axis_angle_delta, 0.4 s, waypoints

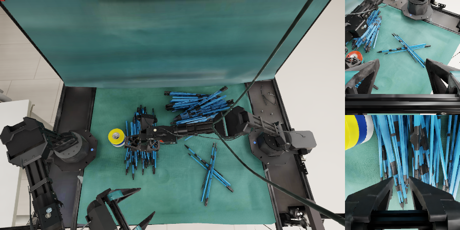R -17 167 65, 0 37 -93, -5 -93 -36, 18. L -258 96 365, 49 -76 -43, -84 -55 1, 70. Camera -287 19 980, 43 -2 -90, -4 -100 0

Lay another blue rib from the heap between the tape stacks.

right position: -3.0 -5.7 3.3; rotation: -0.70 -0.31 -0.64 3.0; gripper: 2.4
left position: 0.0 0.0 0.0; rotation: 0.97 -0.26 -0.02 0.1; gripper: 7.0
